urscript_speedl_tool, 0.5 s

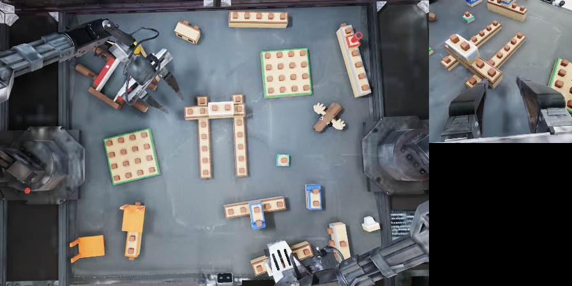R 156 835 -256, 0 100 0, -33 0 95, 62. L -110 768 150, 61 48 -63, -71 -2 -71, 43. Camera 856, -1 100 7, 100 1 0

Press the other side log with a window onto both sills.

speedl(in_tool([-0.001, -0.001, 0.000, 0.01, 0.02, -0.02]), a=5) # right
rq_move(167) # right
speedl(in_tool([0.000, 0.000, 0.000, 0.00, 0.00, 0.00]), a=5) # left
rq_move(81) # left
